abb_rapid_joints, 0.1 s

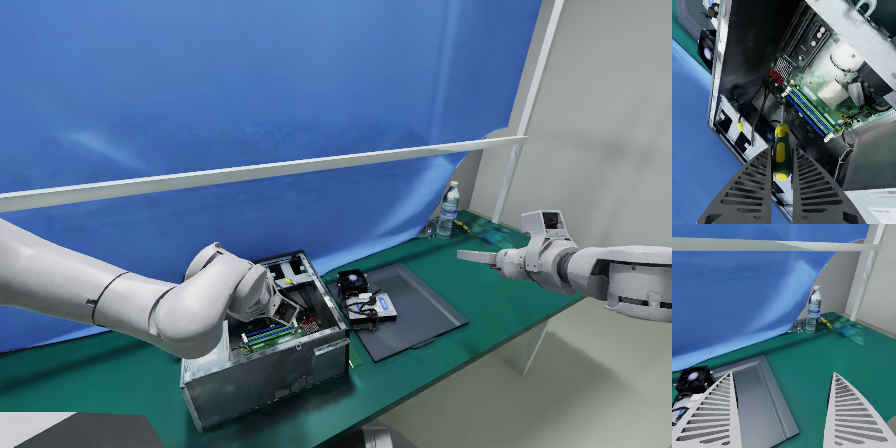R joints -93 -28 28 -141 63 -74 -24, 316 -349 288, 88 2 -47, 1 -100 -2, 119. L joints -2 57 126 -145 54 79 -68, 270 202 183, 67 12 -73, -69 44 -57, 26. Base. Camera -242 24 655, 89 -1 -45, -1 -100 0
T_ROB_R: MoveAbsJ [-93.2,-28.3,28.0,-140.8,62.9,-73.6,-24.1], vmax, fine, tool0;
T_ROB_R: g_MoveTo 118.7;
T_ROB_L: MoveAbsJ [-1.8,57.2,125.9,-145.4,54.2,79.0,-67.5], vmax, fine, tool0;
T_ROB_L: g_MoveTo 25.5;
Set_base [0.0,0.0,0.0];

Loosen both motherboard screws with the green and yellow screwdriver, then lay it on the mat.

T_ROB_L: MoveAbsJ [-1.4,56.7,125.3,-144.4,53.4,78.8,-67.0], vmax, fine, tool0;
T_ROB_L: g_MoveTo 0.0;
